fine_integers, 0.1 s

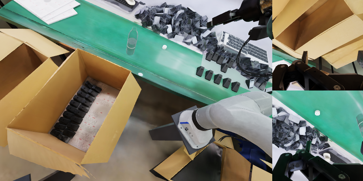R 352 -536 415, 50 -3 -87, -1 100 -4, 88. L 347 532 400, 46 1 -89, 1 100 1, 88. Camera 75 -1 715, 29 -29 -91, -36 -91 18
35161,-53644,41494,-206,26202,-445,8760,34678,53212,40007,218,26588,143,8760

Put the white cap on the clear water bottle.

35602,-53801,41411,-341,26296,-486,8760,34678,53212,40007,218,26588,143,8760
